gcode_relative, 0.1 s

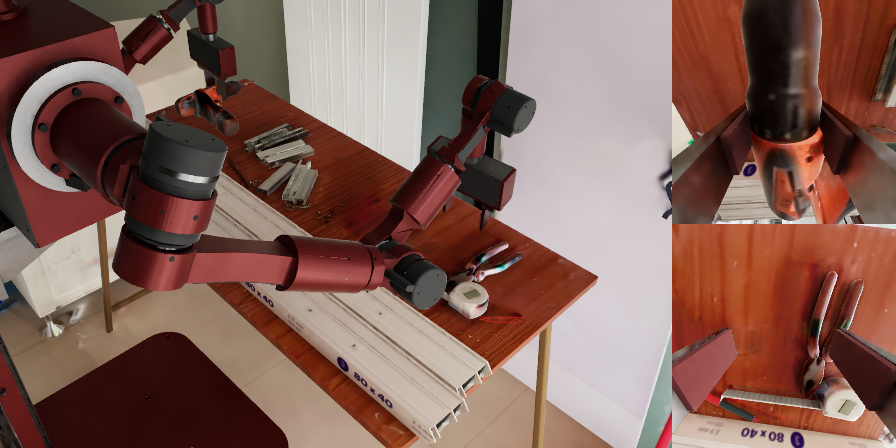R 617 -375 103, 18 7 -98, 11 -99 -5, 74. L 566 387 98, 0 0 -100, -9 -100 0, 44. Camera -267 -934 873, 54 57 -62, 73 -69 0

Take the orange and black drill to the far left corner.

T1 G91 G1 X10.3 Y-19.5 Z-5.1 A-0.8 B1.1 C-4.1 S73.8
T2 G91 G1 X1.8 Y26.5 Z-0.2 A-0.1 B0.0 C0.7 S0.0
